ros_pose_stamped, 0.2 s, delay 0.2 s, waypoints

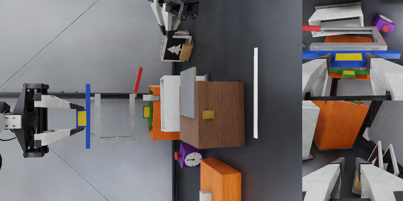R 207 -159 91, 67 74 -6, 71 -60 37, 14. L 167 52 305, 1 0 -100, 0 100 0, 40. Camera -297 11 227, 98 1 -17, -17 0 -98
right_pose: {position: {x: 0.2066, y: -0.1588, z: 0.0909}, orientation: {x: -0.596, y: -0.417, z: -0.669, w: 0.156}}
right_gripper: {position: 0.0142}
left_pose: {position: {x: 0.1666, y: 0.0525, z: 0.3046}, orientation: {x: 0.002, y: 1.000, z: 0.001, w: 0.006}}
left_gripper: {position: 0.0397}

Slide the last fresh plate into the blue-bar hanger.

right_pose: {position: {x: 0.1768, y: -0.1384, z: 0.1209}, orientation: {x: -0.470, y: -0.510, z: -0.712, w: 0.108}}
right_gripper: {position: 0.0144}
left_pose: {position: {x: 0.1657, y: 0.0516, z: 0.3045}, orientation: {x: 0.003, y: 1.000, z: 0.003, w: 0.006}}
left_gripper: {position: 0.0000}
